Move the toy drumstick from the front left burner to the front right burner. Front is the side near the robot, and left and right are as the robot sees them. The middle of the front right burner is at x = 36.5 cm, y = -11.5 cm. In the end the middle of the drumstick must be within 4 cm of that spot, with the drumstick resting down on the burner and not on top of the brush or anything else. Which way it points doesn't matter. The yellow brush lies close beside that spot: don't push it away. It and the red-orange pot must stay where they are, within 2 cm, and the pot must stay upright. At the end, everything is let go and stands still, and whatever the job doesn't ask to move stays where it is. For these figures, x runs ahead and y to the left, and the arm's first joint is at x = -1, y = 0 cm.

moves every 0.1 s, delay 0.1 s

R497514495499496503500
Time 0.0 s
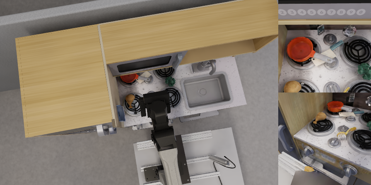C580 R511764283487567573598499517074

R493528490499492505500
R493532487497491505500
R493543482493490505500
R492546483494489506500
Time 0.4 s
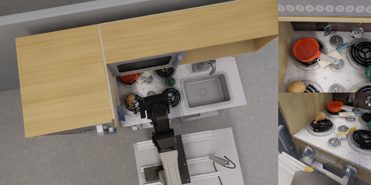C580 R509767282480564575597503523074

R491550479494488507500
R490550478493488507500
R489546479494488507500
R490540481494489506500
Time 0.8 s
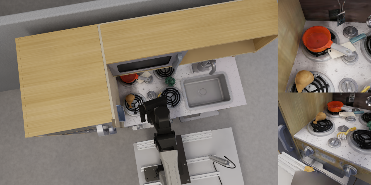C580 R507779278469563571594509533074

R492535482495491505500
R495526485495494504500
R496524486495494504500
R497522487496495504500
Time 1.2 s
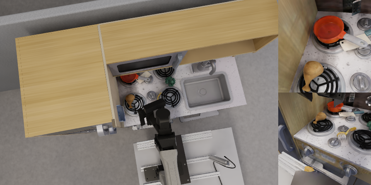C580 R505786276461563567590514540074

R498523487496495503500
R498523487495496503500
R498522488496496503500
R498522488495496503500
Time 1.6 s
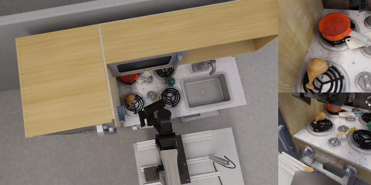C580 R504789274456562565588517544074

R498523487495496503500
R499521488495497502500
R500519489495498501500
R501517490495499501500
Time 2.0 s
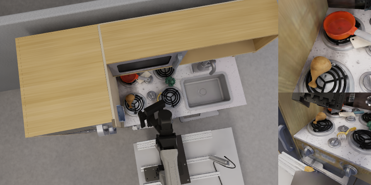C580 R503791273452561564586518547074

R501516491495499501500
R501516491495500501500
R501516491495500501500
R501514493495500500500
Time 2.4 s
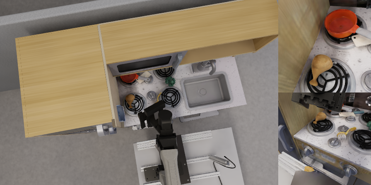C580 R503792272452561563586519547074

R501508496
R500505498
R500504498
R500504498
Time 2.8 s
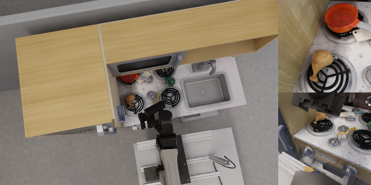C580 R503794272452562562586520547074

R500503498
R500502499
hold
hold
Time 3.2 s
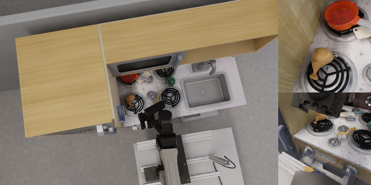C580 R503795271452563561586521547074

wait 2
R492507510
R483514520
R480517521
R477518521
R476517525
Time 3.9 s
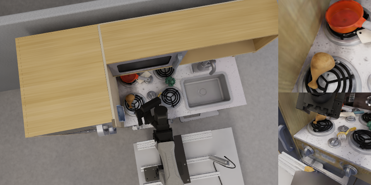C580 R499800276451563560585521548074

R476517527
R477515528501503500500
R478508530503503501500
R480502530504503501500
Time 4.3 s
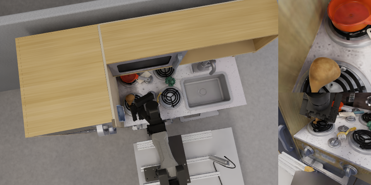C580 R491811283451566558585522548074

R485496524504503501500
R487494522504502501500
R487494522504502501500
R486494522504502501500
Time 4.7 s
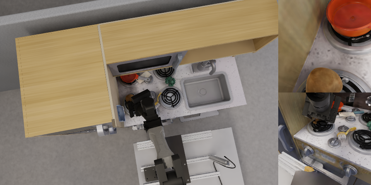C580 R489814286452566558586522547074

R486494519504501501500
R487493518504501501500
R488494517504501501500
R488496517503501501500
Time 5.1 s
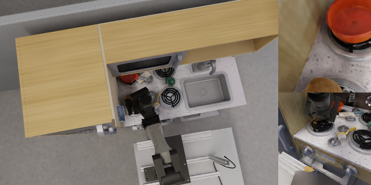C580 R487815289452565559586521547074

R488498516
R489498513
R491498510
R492498508
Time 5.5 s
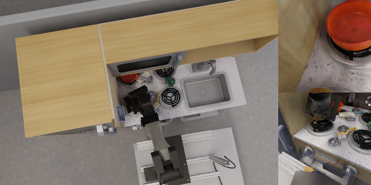C580 R486815292452564560586521547074

R492498507
R492498507
R492498507
R493498505
R496498503
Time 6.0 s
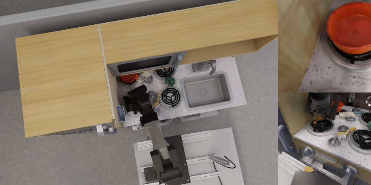C580 R485815293452564560586520547074

R497498502
R497498502
R497498502
R497498502
R498498502
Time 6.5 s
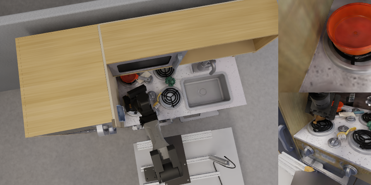C580 R484815293453564561586520546074

R499498501
R499498501
R499499501501500498489
R500500501502500495489
R501500501502500493500
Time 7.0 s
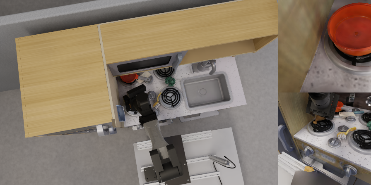C580 R483816293453564560586520547058

R504500502503500492500
R506500503503501493500
R506500503502501495500
R505499502501500496500
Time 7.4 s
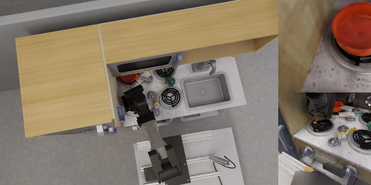C580 R482816293455566561587516547062

R505499502501500497500
R505499502502500497500
R505499502502500497500
R504499501
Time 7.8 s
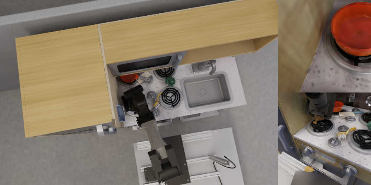C580 R483816293456566561587514547062

R502498501
R501498500
R500498500
R500498500
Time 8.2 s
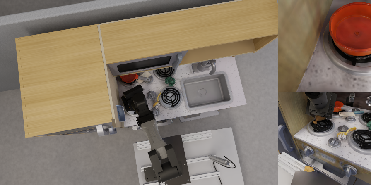C580 R484816293457566561587512547062

R500498500
R500498500
R500498500
R500498500
R500498500
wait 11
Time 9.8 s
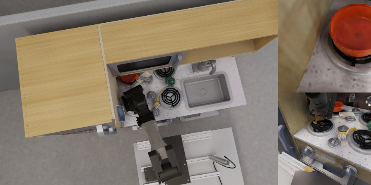C580 R484816293457566562587512547062

hold
R500501500499500500495
R500501500499500500495
R500500501500500500490
R500499501501500501490
R500500501500500501490
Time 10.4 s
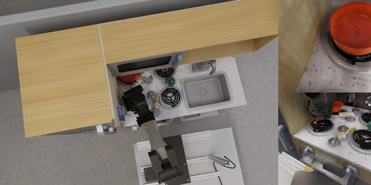C580 R484816293458567561587512547051

R500500501500500500490
R499500500500500500495
R499500500500500500490
R500500501500500500495
